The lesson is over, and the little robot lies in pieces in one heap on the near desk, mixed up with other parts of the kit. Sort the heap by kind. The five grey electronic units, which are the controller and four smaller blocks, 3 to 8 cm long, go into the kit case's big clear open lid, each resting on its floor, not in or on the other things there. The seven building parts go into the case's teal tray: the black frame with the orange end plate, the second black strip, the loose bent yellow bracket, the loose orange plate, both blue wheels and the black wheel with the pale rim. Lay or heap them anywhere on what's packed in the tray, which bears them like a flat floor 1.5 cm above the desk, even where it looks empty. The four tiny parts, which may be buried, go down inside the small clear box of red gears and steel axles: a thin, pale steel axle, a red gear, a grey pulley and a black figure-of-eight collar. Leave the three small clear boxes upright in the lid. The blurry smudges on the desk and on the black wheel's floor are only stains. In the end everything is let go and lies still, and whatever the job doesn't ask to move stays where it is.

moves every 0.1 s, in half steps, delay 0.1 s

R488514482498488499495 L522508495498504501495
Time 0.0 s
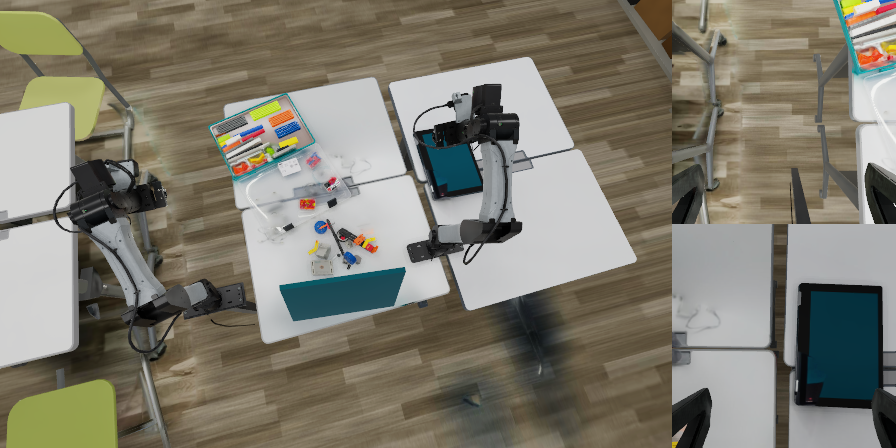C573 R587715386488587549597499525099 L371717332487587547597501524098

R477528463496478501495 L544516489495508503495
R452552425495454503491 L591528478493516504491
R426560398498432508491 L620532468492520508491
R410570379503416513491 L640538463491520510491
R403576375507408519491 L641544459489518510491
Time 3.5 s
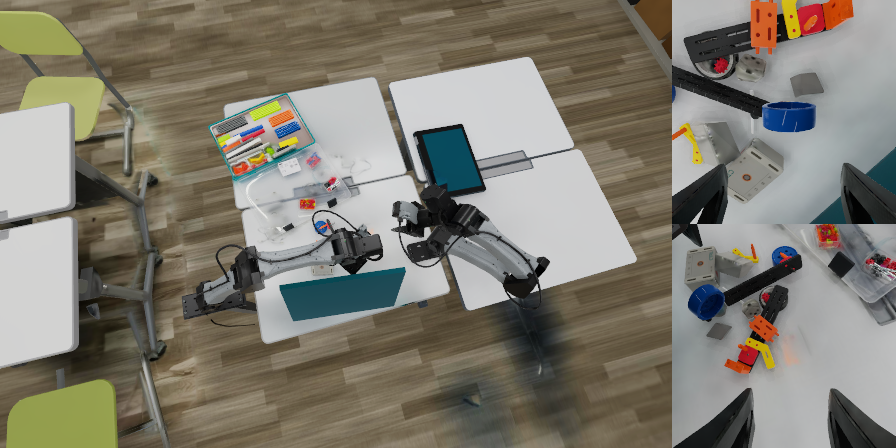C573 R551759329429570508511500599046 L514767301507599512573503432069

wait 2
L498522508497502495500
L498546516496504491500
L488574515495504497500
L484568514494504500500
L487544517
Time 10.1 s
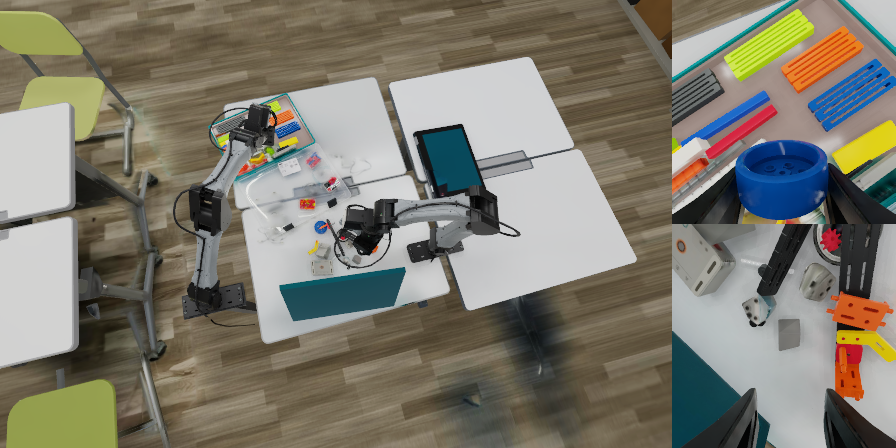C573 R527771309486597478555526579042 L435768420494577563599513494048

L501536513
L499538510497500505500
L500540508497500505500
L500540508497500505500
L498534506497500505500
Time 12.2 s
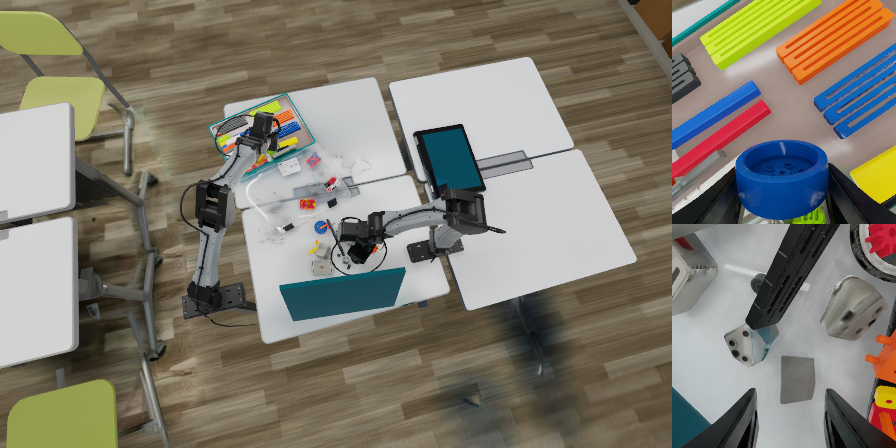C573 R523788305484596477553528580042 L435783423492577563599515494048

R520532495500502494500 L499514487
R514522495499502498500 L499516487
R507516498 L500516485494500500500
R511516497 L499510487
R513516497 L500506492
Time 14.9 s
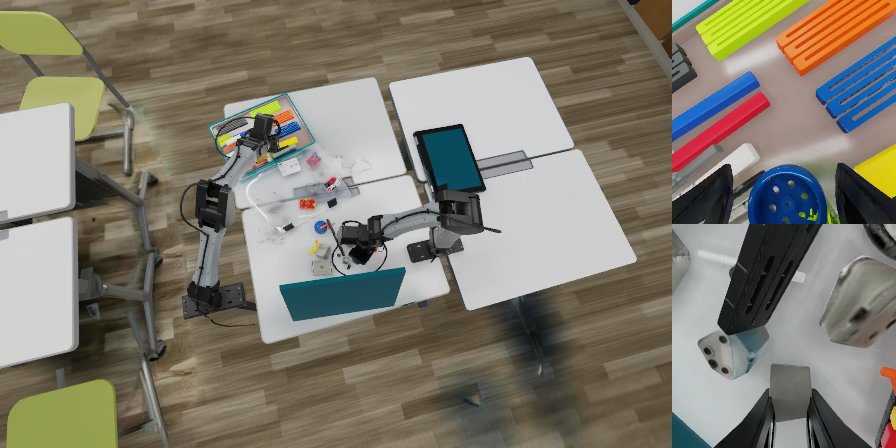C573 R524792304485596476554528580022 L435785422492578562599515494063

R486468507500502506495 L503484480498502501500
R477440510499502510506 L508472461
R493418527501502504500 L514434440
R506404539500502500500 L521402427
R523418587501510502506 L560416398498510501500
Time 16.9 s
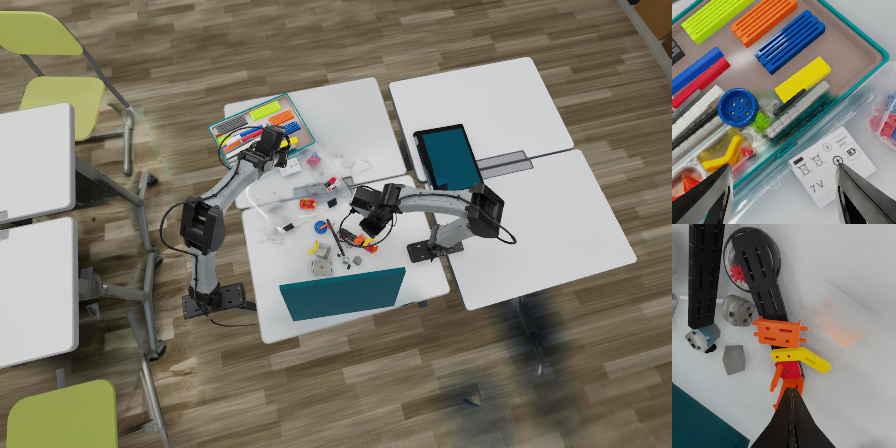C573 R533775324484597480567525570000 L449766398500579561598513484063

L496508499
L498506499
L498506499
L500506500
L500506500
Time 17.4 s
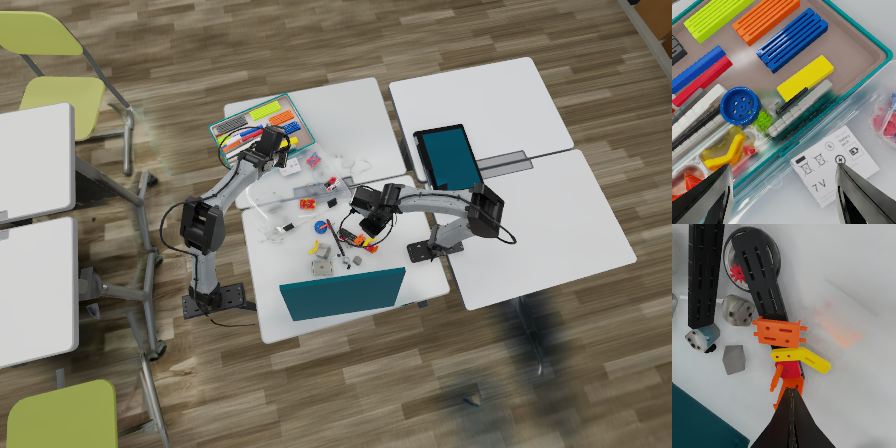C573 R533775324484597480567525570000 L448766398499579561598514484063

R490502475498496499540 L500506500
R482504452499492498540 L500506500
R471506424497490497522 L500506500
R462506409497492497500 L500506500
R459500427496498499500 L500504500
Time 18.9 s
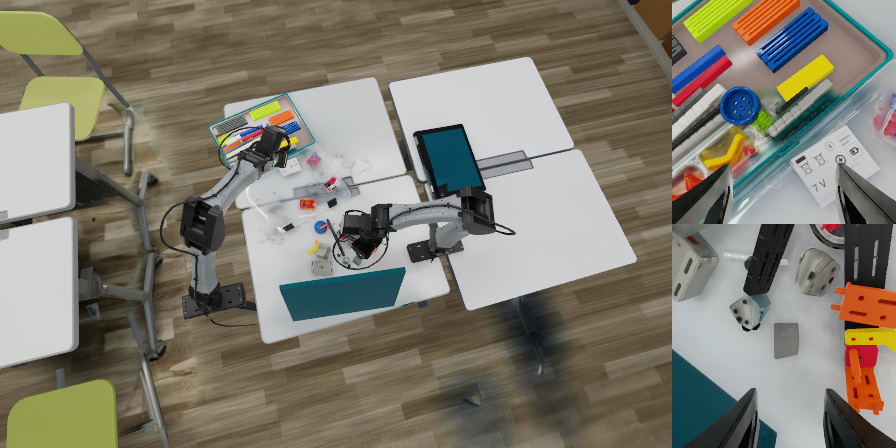C573 R527777307489597477562525575041 L448766398499579561598514484063

R496498501
hold
hold
hold
hold
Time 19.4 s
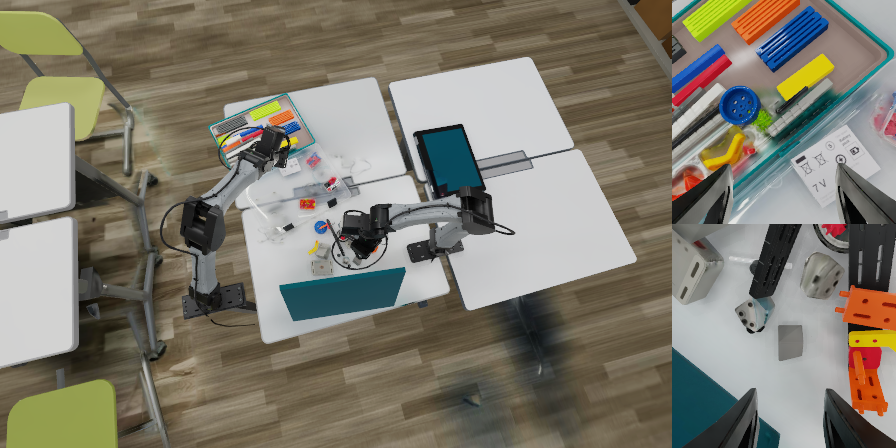C573 R526776307488597477562525574041 L448767398499579561598514484063

R504530493
R506558487502498499500
R517580482502500494500
R529590483503502490500
R528572489502504492500
R529558493502504492500
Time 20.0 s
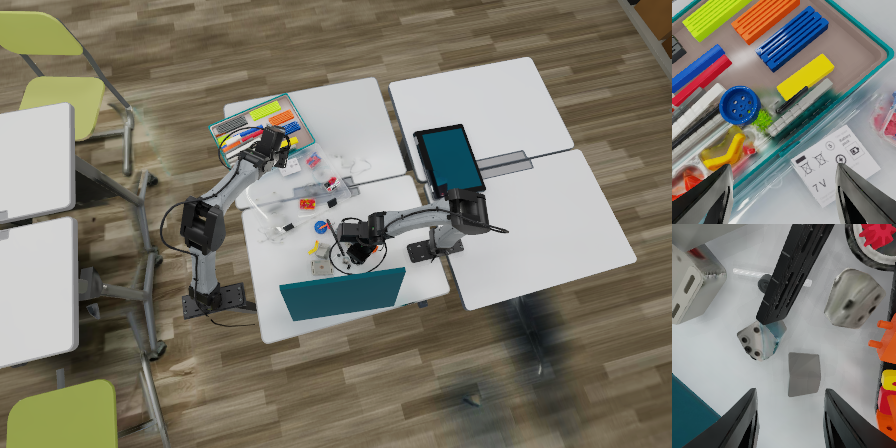C573 R523786304483596478559528575041 L448767398499579561598514484063

R528544497502502492500
R526536496502502492500
R521526499502502494500
R514518502501502496500
R518516503
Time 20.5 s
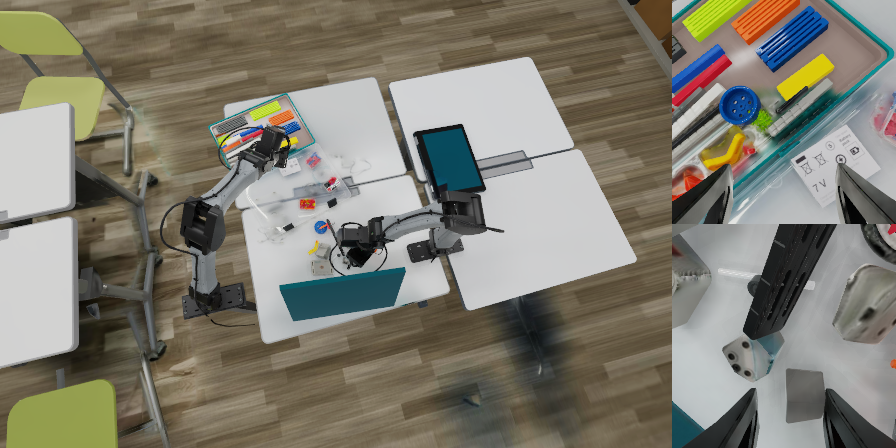C573 R522790303481596479560528575041 L448767398499579561598514484063

R520516501502502494500
R522516502500502494500
R522516502500500494500
R522516502500500494500
R522516502500500494500
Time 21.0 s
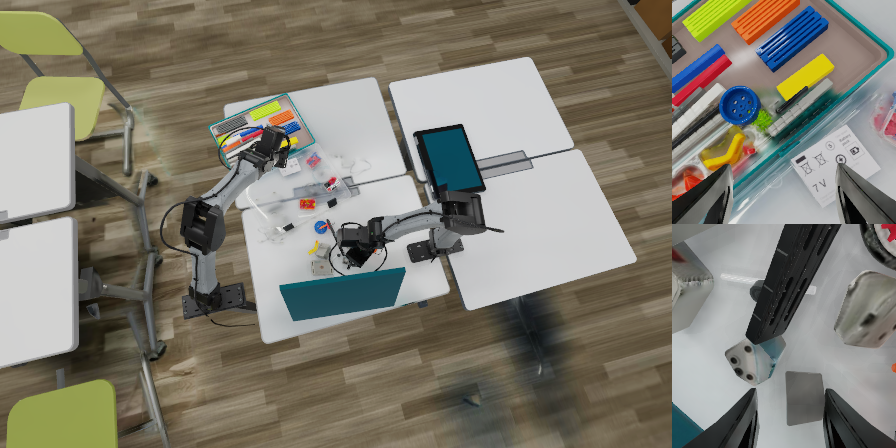C573 R522790303481596479560528575041 L448767398499579561598514484063

R520514501
R512508501
R506504500
hold
hold
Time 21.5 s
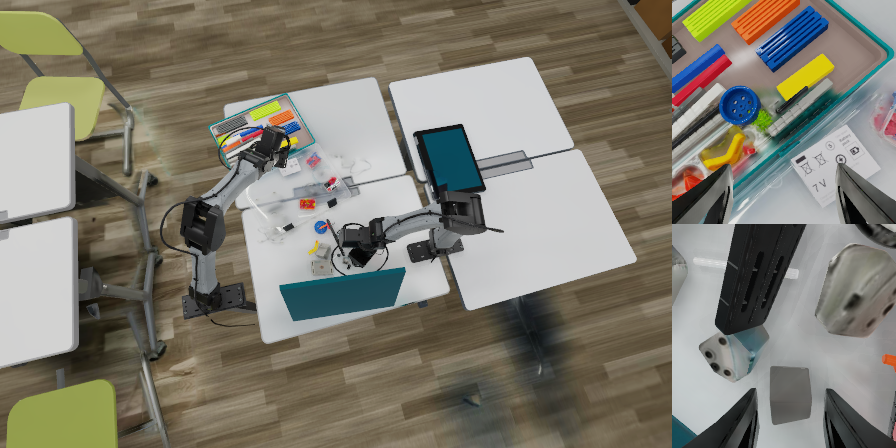C573 R524792303483596479561527575041 L448767398499579561598514484063

hold
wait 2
R500498500500500500495 L500500500500500500495
R500498500500500500495 L500500500500500500495
R500498500500500500491 L500500500500500500491
R500498500500500500491 L500500500500500500491
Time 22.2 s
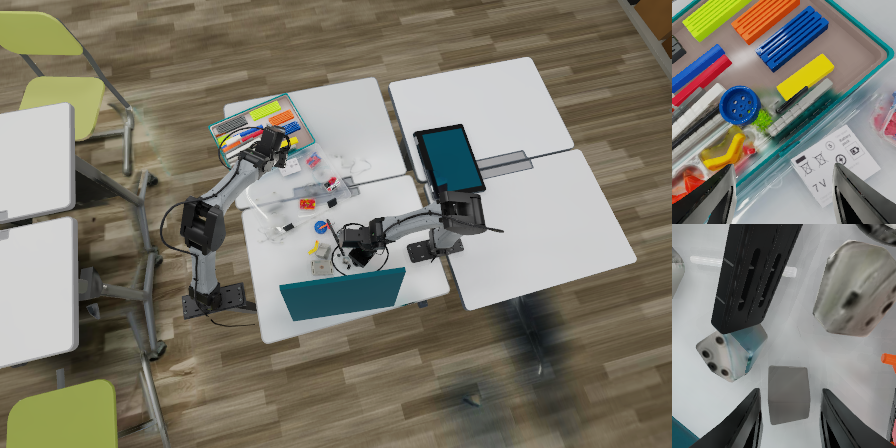C573 R524792303483596479561527575036 L448767398499579561598514484058

R500498500500500500491 L500500500500500500491
R500498500500500500491 L500500500500500500491
R500498500500500500491 L500500500500500500494
R500498500500500500491
R500498500500500500491
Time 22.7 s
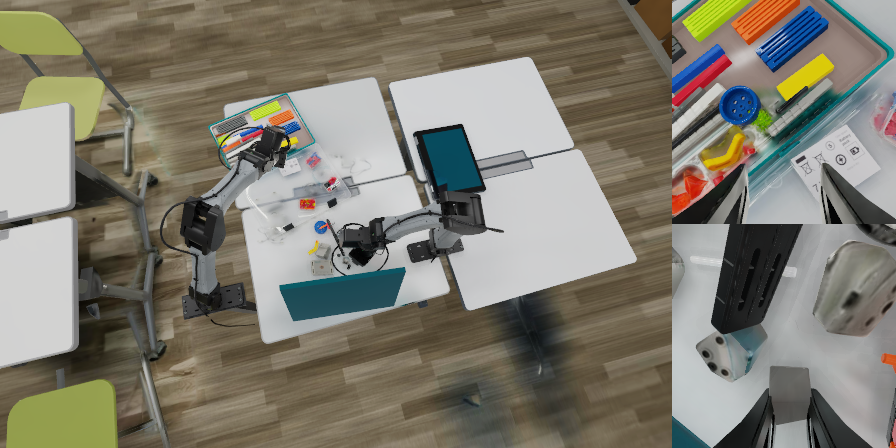C573 R524792303483596479561527575022 L448767398499579561598514484045

R500498500500500500495
R500498500500500500495
R489470503501502504495 L507500473498504501500
R480440507499502510506 L516500448496508501500
R489412526500504508500 L533492397495516503500
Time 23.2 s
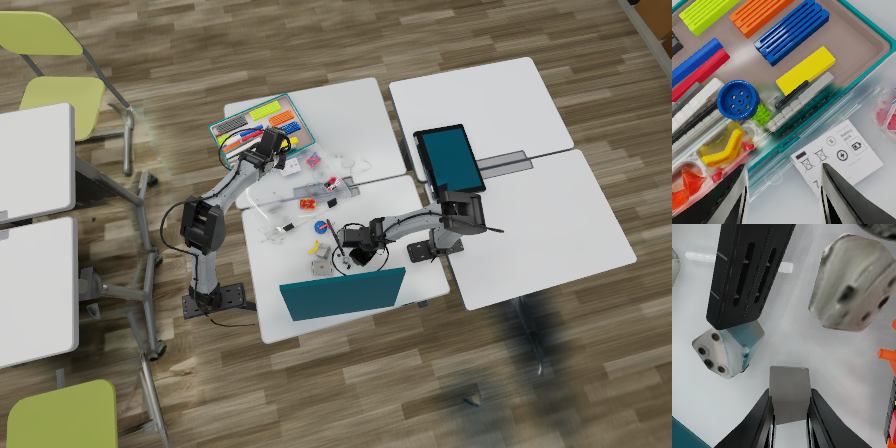C573 R526792303486597479561525575022 L448770395498581558597515483045

R494394540500504506500 L550458364500522500500
R489410590502512507500 L567434348505528497500
R475430632506518510500 L575434348505528495500
R464454660506522510500 L581454350503526497500
R460468667508522508500 L587470351499524498500
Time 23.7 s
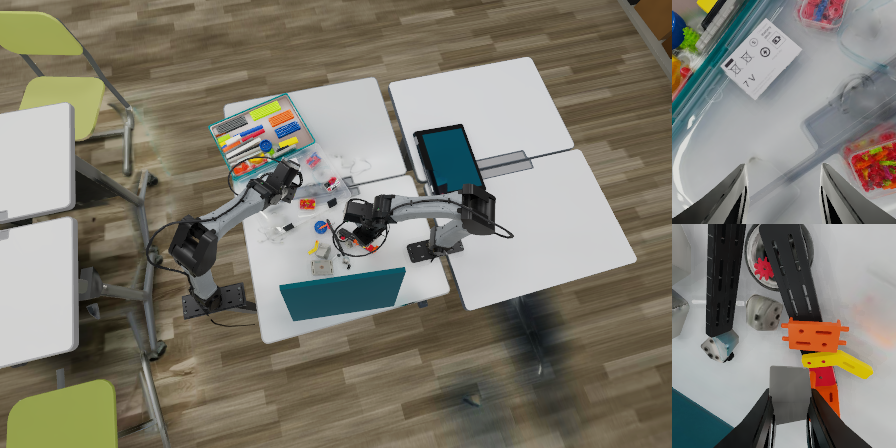C573 R527777321485597483573523565022 L460772364505586551591517462044

R439486662507522504500 L601478361497524497500
R420492655508524502500 L611478370497522495500
R391496639508526502500 L624478384500522492500
R375498628508530500500 L639478398500520492500
R357502611508534500500 L658482418499520489500
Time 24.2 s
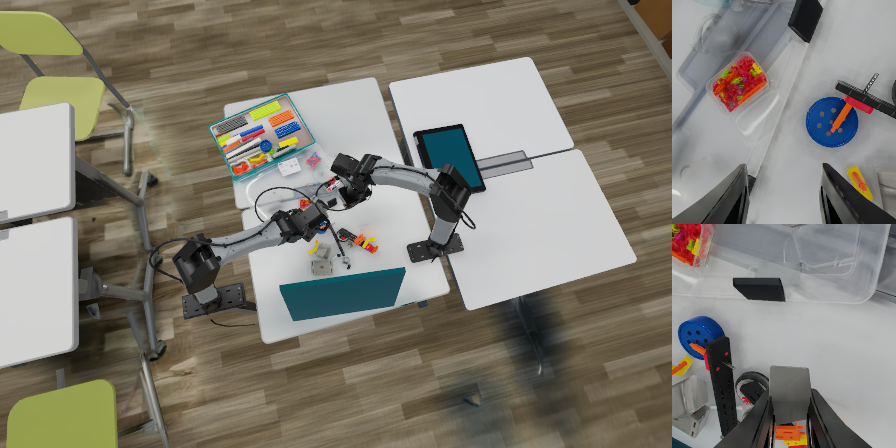C573 R512775353481598489585522549022 L483773332513590542578517439044

R347506600508540500500 L666490426498520491500
R363506581506538502500 L653492439499516489500
R377508565506534502500 L640488448499514489500
R411504540504526501500 L602482467499508489500
R433504526506518502500 L575478481499506487500
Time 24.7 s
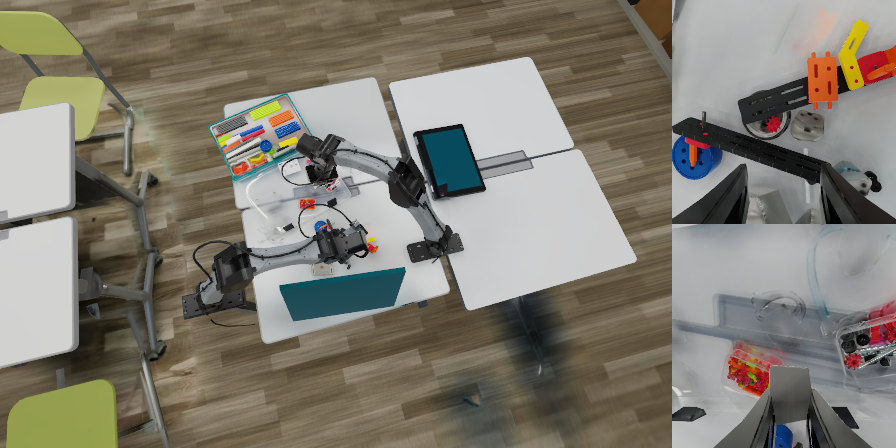C573 R485776371479598496593521531022 L512777316519591537566516426044

R463502515504512501500 L543476493499500489500
R479504509504508501500 L527474499499498489500
R489504503 L521476499498498491500
R491506502 L519478499498498491500
R491506502 L519478499498498491500
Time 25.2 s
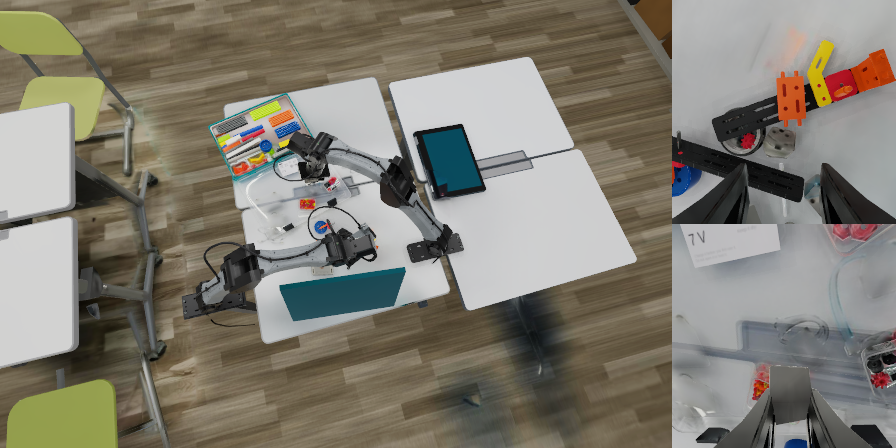C573 R480776373479598498595521525022 L517776315520591537564516425044

R491506502 L519478499498498491500
R491506502 L515482498498498491500
R494504500 L509490498
R496502501 L505494497
R496498501 L504494499
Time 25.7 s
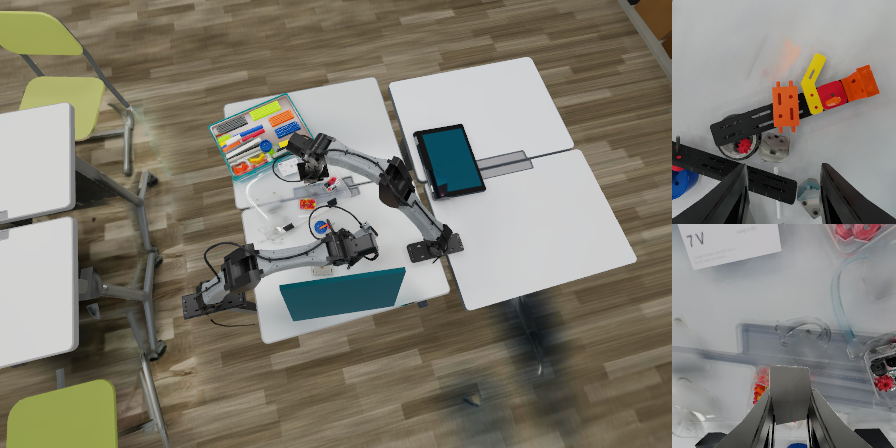C573 R479777373479598499595520524022 L519774315523590536566513426044

L502494499
L502496501
L502496501
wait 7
R507536496497500495500 L515512523497496497495
R514572493495500488500 L528528543493490494495
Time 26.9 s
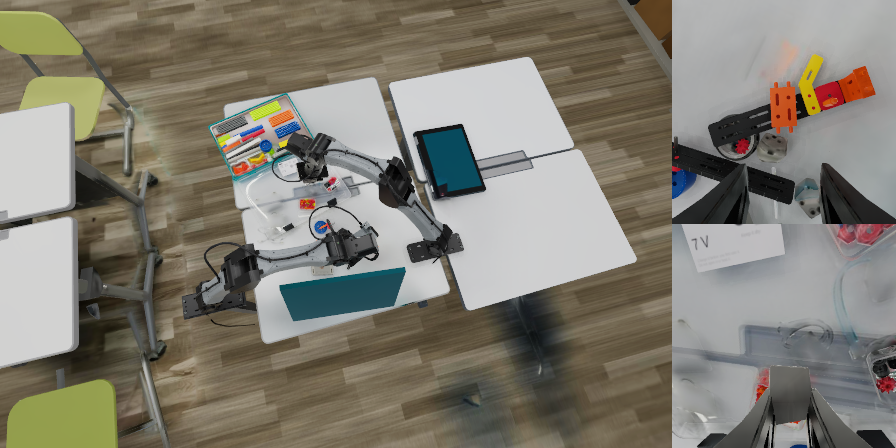C573 R478777374479598499595521524022 L520774314524590536566512426043

R517588490493500488500 L529554547492490498495
R520592489493500486500 L514580549491488504500
R517568490494500490500 L502576540493492504500
R512544493498500493500 L501560529495494503500
R504520499501500498500 L496540522
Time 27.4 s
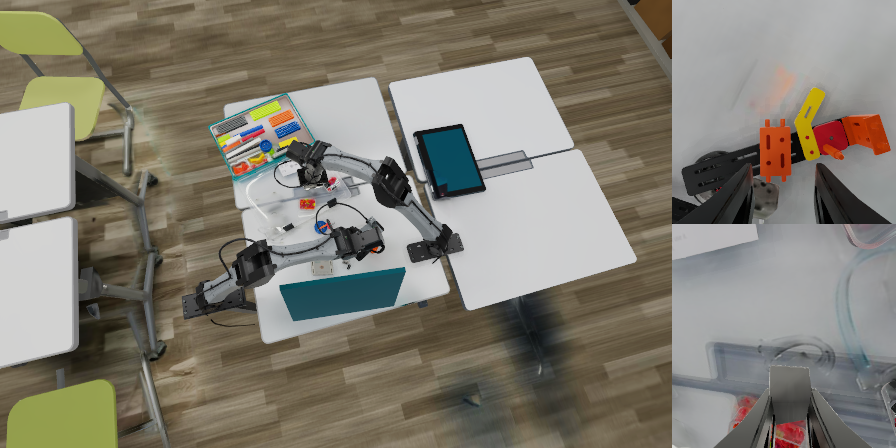C573 R479789373482598497595518524022 L527782320526590534569508428038

R499504504501500502500 L491538518497496505500
R501504502 L487536511496498507500
R504506499 L484534506498498508500
R504506499 L486528507498498506500
R506506500 L483528508498498506500
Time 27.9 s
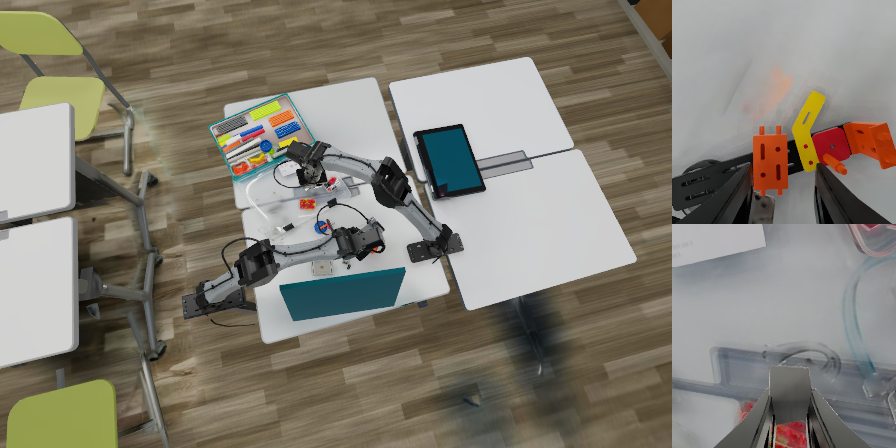C573 R478789374481598498595519524022 L528784320526590534569507428038

R507506498 L481528507498498508500
R507506498 L478530506497498510500
R509506498 L478530506497498510500
R507502498 L478530506497498510500
L478530505497498510500
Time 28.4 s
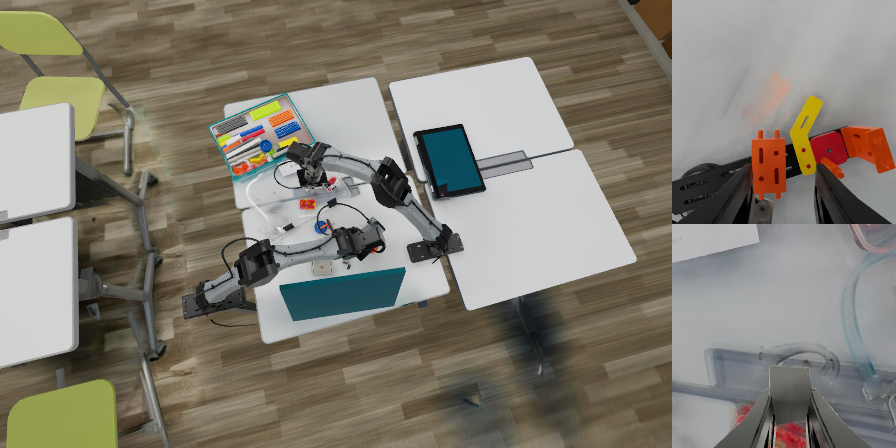C573 R478790373482598498595518524022 L528784320527590534569507428038

R502496501 L482526506498498508500
R499494502 L486520507498498506500
R499492502 L491510504
R499492502 L496502501
R499492502
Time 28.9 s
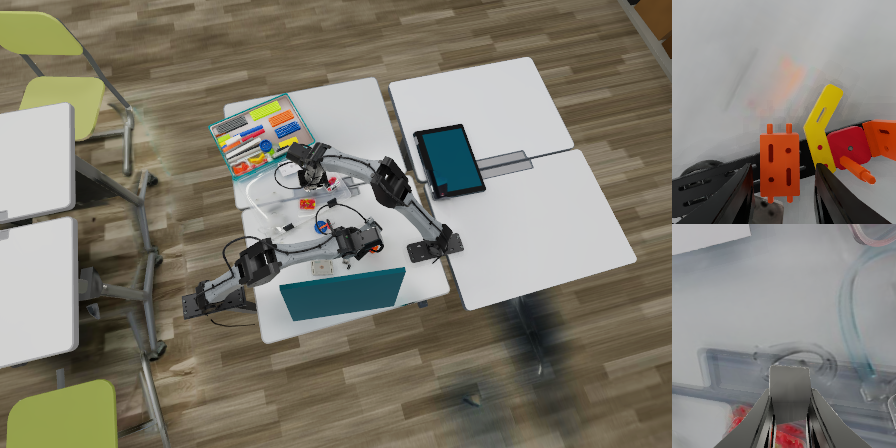C573 R479791373482598498595518524022 L526788321524591533569508428038

R499492502
R499492502
R499492502 L494508500499500502495
R499492502 L485518500498500506495
R498492501 L493508502499500502495
R498492501 L507494506501500496500
R498492501 L509492504
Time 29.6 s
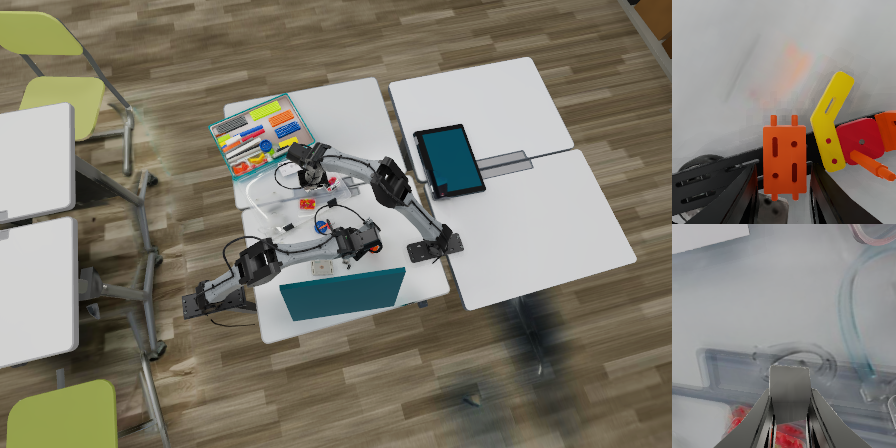C573 R479791373482598498595518524022 L524790321522592533569509428033

R498492501 L509492504
R498492501 L509492504
R498494501 L509492504
R499496502 L509492504
L509492504
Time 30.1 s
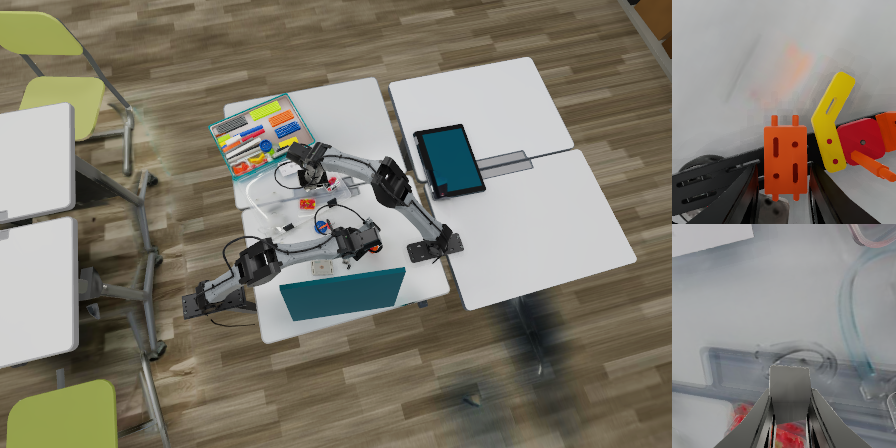C573 R479790373482598498595518524022 L524790321522592533569509428032

L509492504
L508492502
L506494502
L506494502
L506494502
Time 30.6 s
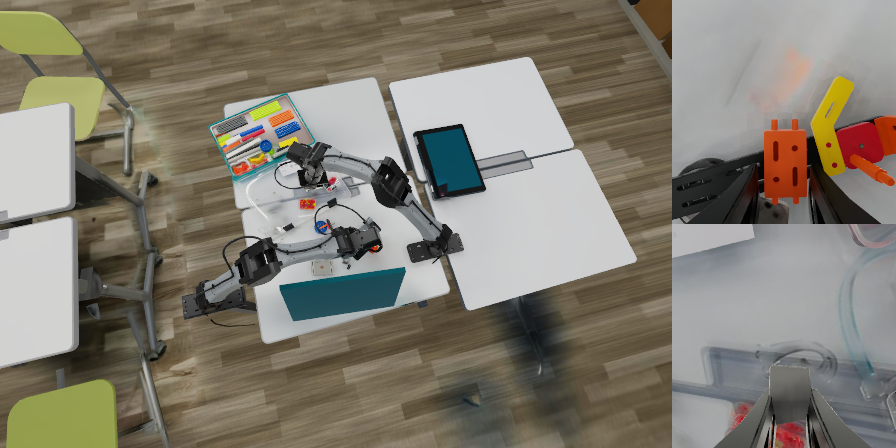C573 R479790373482598498595518524022 L525789321522592533569509428032

L504494501
L504494501
L504494501
L504494501
L504494501
L502496501
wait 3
R498500499500500500516 L500498500500500500495
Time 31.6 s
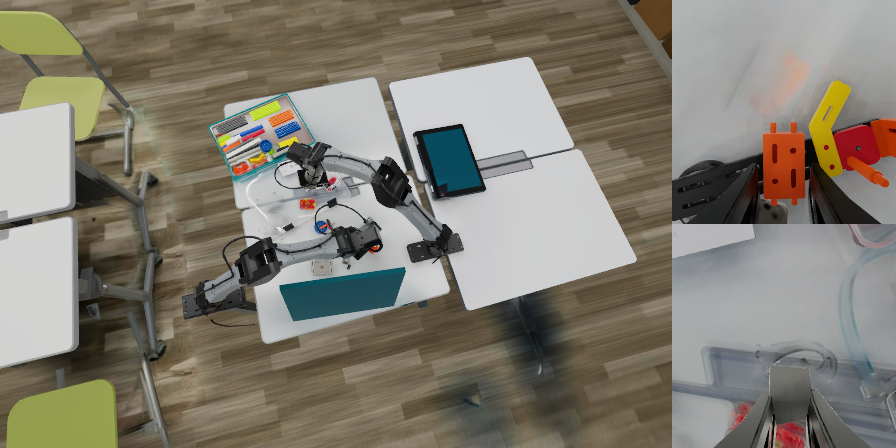C573 R479790373482598498595518524022 L525789321523591533569508428032

R498500499500500500516 L500498500500500500495
R498500499500500500510 L500498500500500500491
L500498500500500500491
L500498500500500500491
L500498500500500500491
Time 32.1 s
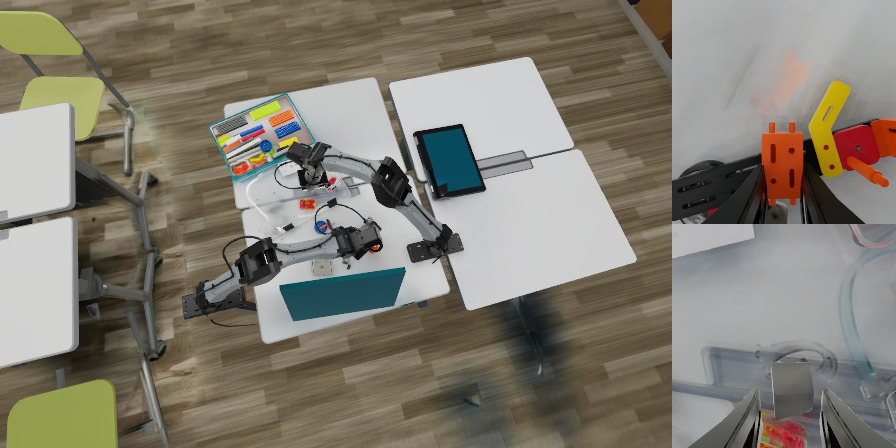C573 R479790373482598498595518524038 L525789321523591533569508428023

L500500500500500500495
L500500500500500500495
R497476505501500504500 L508462502501500496495
R491452510504500507500 L515424504503500490506
R496446509504500507500 L477412508503494495500
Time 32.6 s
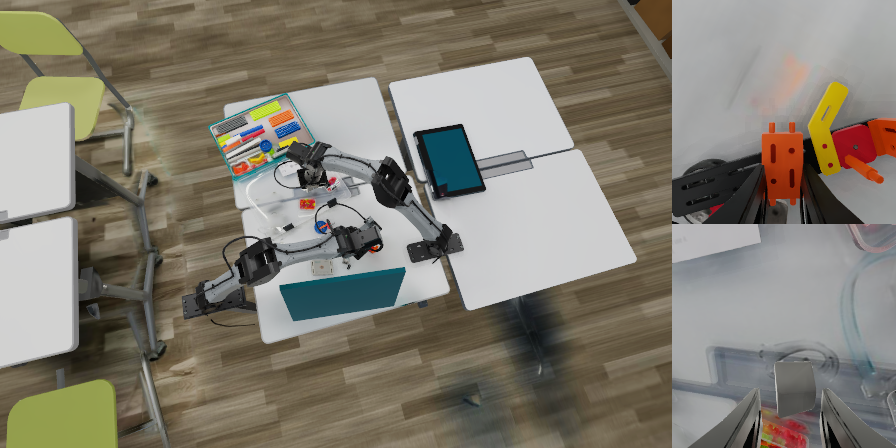C573 R478789373481598498595519524038 L526787322523591533569508428022

R498448506504500507500 L431412509502490499500
R520470487499496498500 L372422522503478497500
R539492471495492488500 L332438532506470493500
R540492467497488489500 L310456539508464492500
R540486467498486491500 L304470537510462494500
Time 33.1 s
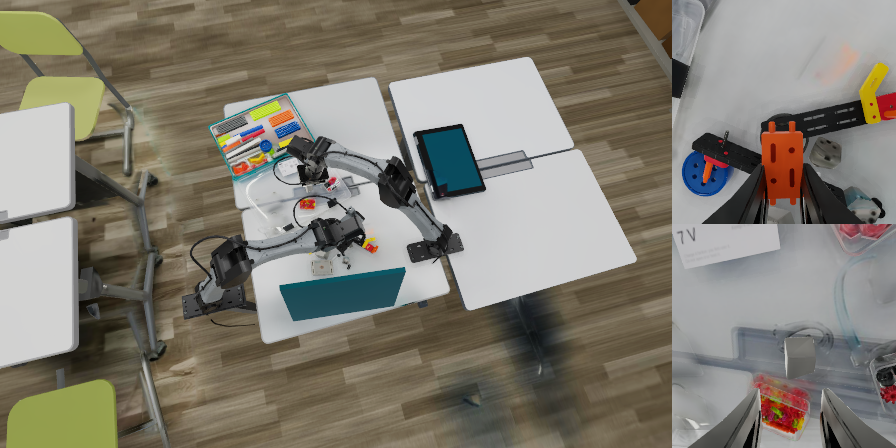C573 R480780373479598499595520526038 L507774326523590536576507435022

R546486452498480491500 L305476541510460494500
R555490434498472491500 L309478549510460492500
R561498409499462489500 L320480577513458491500
R561502396500456492500 L334486595513456491500
R555506372500446492500 L365496619513458491500
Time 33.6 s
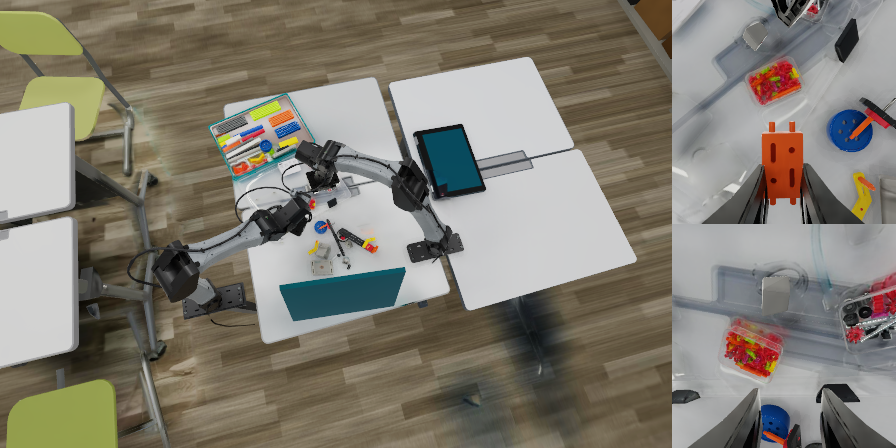C573 R490774362483599497591517538038 L469767340518586548592503461022

R554506353501438490500 L388504632511462490500
R534510331499430489500 L426510646507468487500
R518512323498428491500 L454518659506470487500
R509518341496436491500 L487514673508472484500
R508520359497446489500 L501510674509472482500
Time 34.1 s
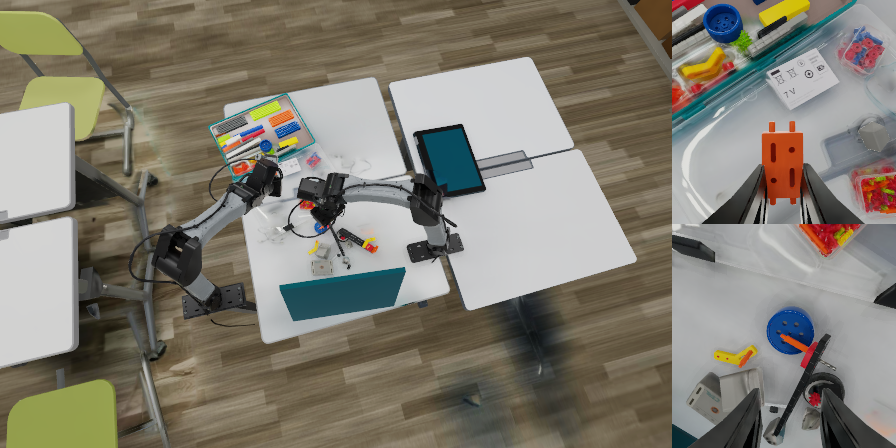C573 R494771331487599492568515572038 L448766374509579561599497490022

R509520403497462489500 L515510678510472480500
R505520433496474491500 L521510677510470480500
R500520467498486493500 L521514657507472481500
R501522482498492493500 L519516638507474481500
R504526486498494493500 L512514594506480485500
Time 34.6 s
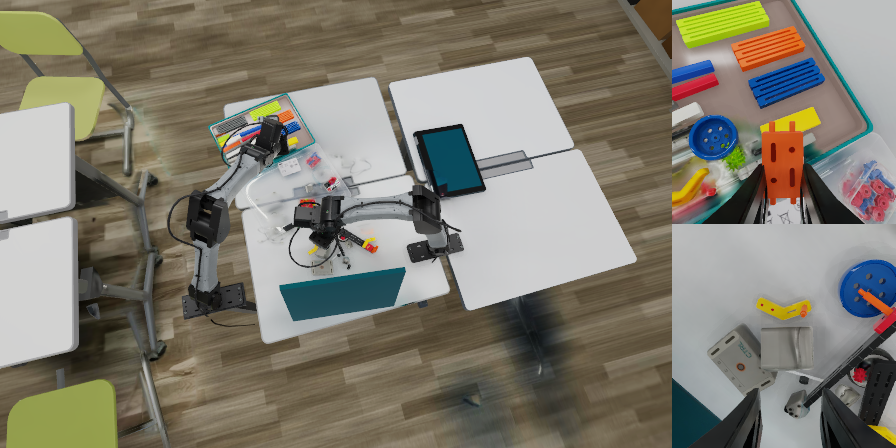C573 R494770315490599489552515584038 L452767412506573568599485507022

R505526489498494491500 L506512562503484488500
R507526487498494491500 L501512527500490494500
R505526489498494491500 L501510513499494498500
R504526491498496491500 L498514501
R503522495498498493500 L498518499
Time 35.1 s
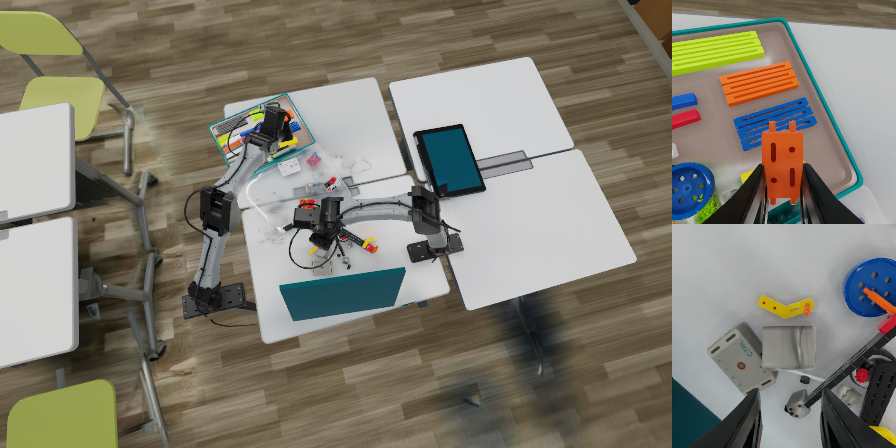C573 R494771314492599489551514585038 L453766423506571571597479513022

R501510496 L498522499
L497522497
L497520497
L496512499
L498508499
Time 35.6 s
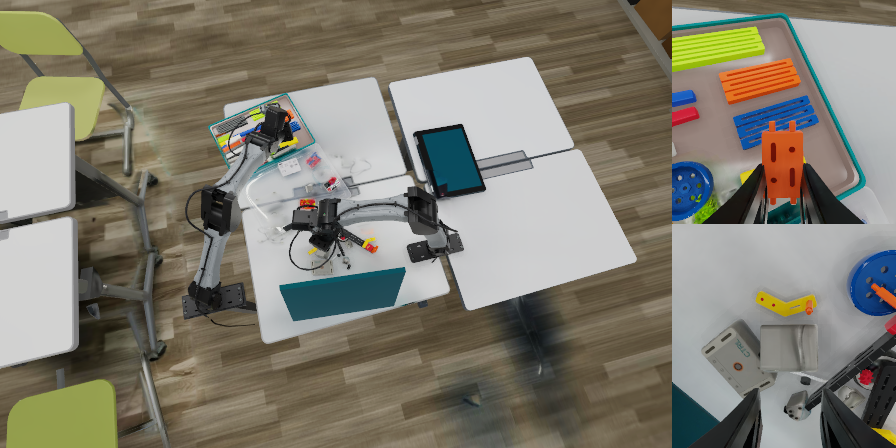C573 R494773314494599488550514585038 L453768423506571570597479513022

L498506499
hold
L500496500
L500494500
L500494500
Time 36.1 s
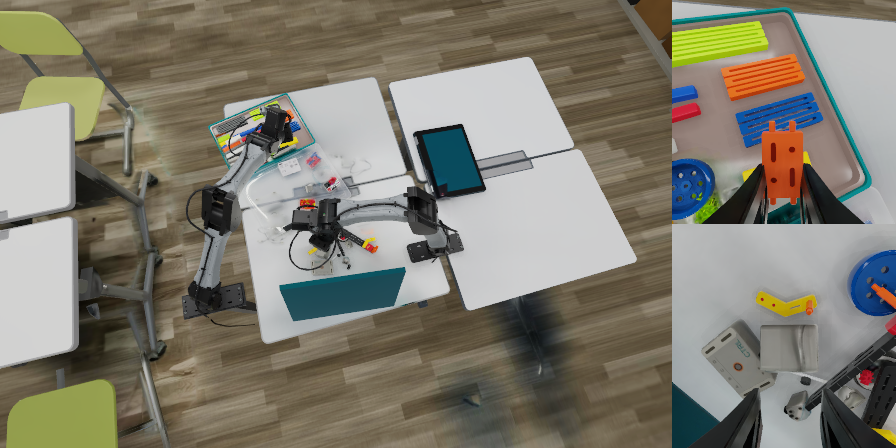C573 R494773313494599488550514585038 L453770423505572569597480515022

L502496501
L502496501
L502496501
L502496501
L502496501
L502496501
R505514497501500498534 L500534494498500501500
R509528496499500496534 L499572489493500502500
R512544493500500494516 L496600482488500505500
R513556491500500494500 L497608481486500505500
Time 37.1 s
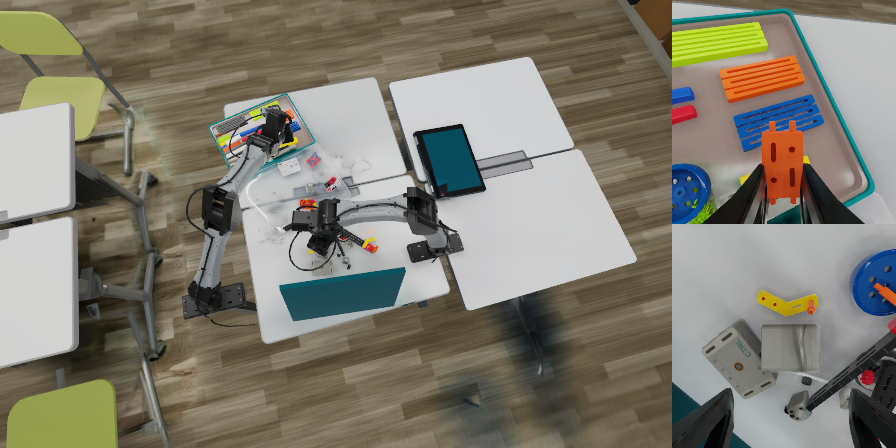C573 R494774313494599488550514586071 L453773423505571570597479515022

R515568490500500492500 L498596483489500503500
R515572490500500492500 L498588483489500503500
R516564494500502492500 L500570485491500504500
R518554496500502492500 L499556487493500502500
R515540498499504496500 L502532492498500501500
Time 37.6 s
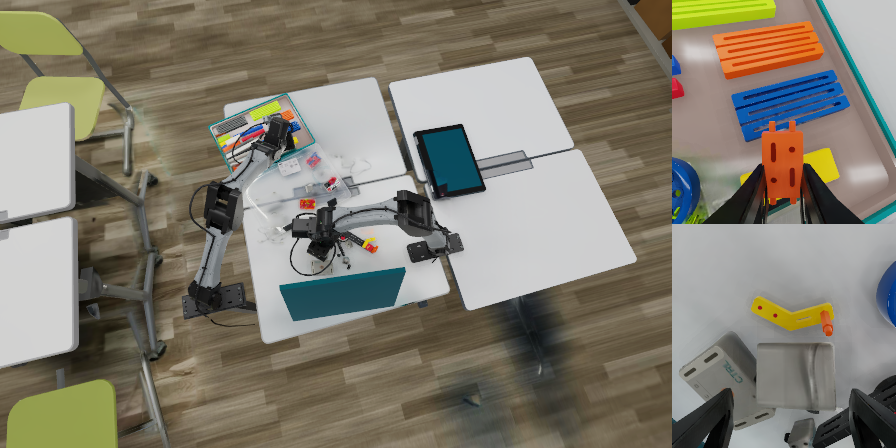C573 R494784311495599488548513587071 L453783423504573569597480515022

R515532500 L503512497500500500500
R510522501501504498500 L503512497
R505512503500506500500 L502514494
R505512503 L502514494
R508512502 L502514494
